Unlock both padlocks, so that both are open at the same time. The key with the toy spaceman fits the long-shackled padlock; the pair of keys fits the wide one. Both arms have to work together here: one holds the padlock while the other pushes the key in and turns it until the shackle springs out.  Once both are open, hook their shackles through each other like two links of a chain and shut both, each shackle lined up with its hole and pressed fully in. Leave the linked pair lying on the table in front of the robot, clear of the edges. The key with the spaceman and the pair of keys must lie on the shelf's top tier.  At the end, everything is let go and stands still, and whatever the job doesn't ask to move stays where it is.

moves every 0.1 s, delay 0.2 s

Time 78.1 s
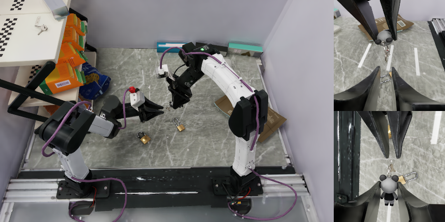C559 R510688372438573470489529595029 L502693370598490516516500401018

L510497503
L510498504
L509499503
L507500503
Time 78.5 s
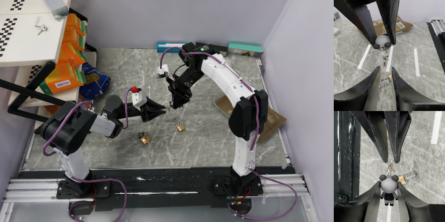C559 R510688372438573470489530595029 L504691371598488515515501401018

L504501502
L504501502
L504501502
L504501502
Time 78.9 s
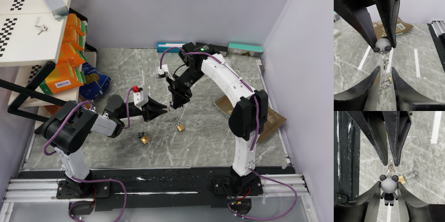C559 R510688372438573471489529595029 L505691371598488515516502401018

L503501501
L501501502
L500501501
hold
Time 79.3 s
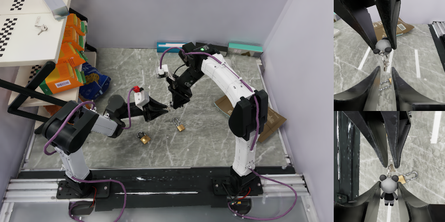C559 R510688372439573471489529595029 L505691371598488517517501401018

hold
hold
hold
L500500499500500501482
